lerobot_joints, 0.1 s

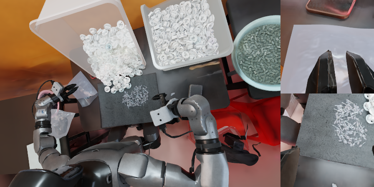R joints 40 -81 -37 -15 39 -21 81, 143 -213 167, 3 68 -73, 98 14 16, 79. L joints -38 62 -31 34 -33 6 -56, 339 221 42, 44 -61 -65, -81 -59 0, 15. Camera 181 -269 696, 7 20 -98, -20 -96 -21
{"right_j1.pos": 39.5, "right_j2.pos": -80.6, "right_j3.pos": -36.9, "right_j4.pos": -14.5, "right_j5.pos": 39.3, "right_j6.pos": -20.9, "right_j7.pos": 80.5, "right_grip.pos": 99, "left_j1.pos": -37.8, "left_j2.pos": 62.3, "left_j3.pos": -31.0, "left_j4.pos": 34.0, "left_j5.pos": -32.8, "left_j6.pos": 5.8, "left_j7.pos": -55.5, "left_grip.pos": 18}

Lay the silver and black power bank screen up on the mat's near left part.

{"right_j1.pos": 39.5, "right_j2.pos": -80.6, "right_j3.pos": -36.9, "right_j4.pos": -14.5, "right_j5.pos": 39.3, "right_j6.pos": -20.9, "right_j7.pos": 80.5, "right_grip.pos": 100, "left_j1.pos": -37.8, "left_j2.pos": 73.1, "left_j3.pos": -27.5, "left_j4.pos": 24.1, "left_j5.pos": -39.0, "left_j6.pos": 14.1, "left_j7.pos": -59.3, "left_grip.pos": 25}
